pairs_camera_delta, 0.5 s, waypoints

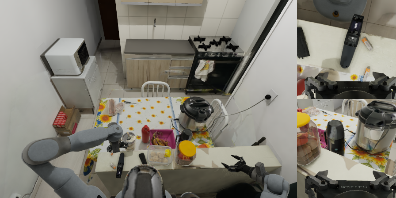R 549 423 1024, -42 -9 90, 86 -36 36, 102. L -218 381 1062, -5 63 77, -97 15 -19, 102. Camera 1313, 3 -70 -72

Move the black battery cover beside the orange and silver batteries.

L: position x=+24 y=+4 z=+7 rotation rx=+0.0 ry=-0.1 rz=+0.1 grip=-41
